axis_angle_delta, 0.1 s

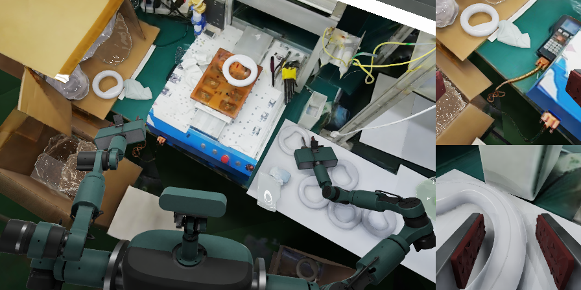R 567 -399 20, 85 17 -49, 20 -98 1, 35. L 469 309 250, 65 24 -72, 36 -93 1, 86. Camera 132 -67 1275, 28 4 -96, 13 -99 0

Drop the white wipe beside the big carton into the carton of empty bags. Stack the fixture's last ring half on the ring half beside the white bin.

right position: -0.6 0.0 2.6; rotation: 0.49 -0.87 0.09 0.3; gripper: 3.6
left position: 4.9 2.2 -2.4; rotation: -0.21 0.28 0.94 9.0; gripper: 8.5
